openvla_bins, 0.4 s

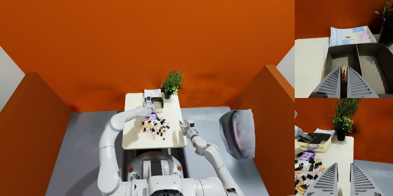R 291 194 1254, -13 -33 93, 99 -14 8, 35. L 17 66 1459, 4 -7 100, 100 3 -4, 15. Camera 1238, -1 -62 -79

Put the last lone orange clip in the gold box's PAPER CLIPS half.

128 128 128 128 128 128 78 125 127 56 128 128 128 40
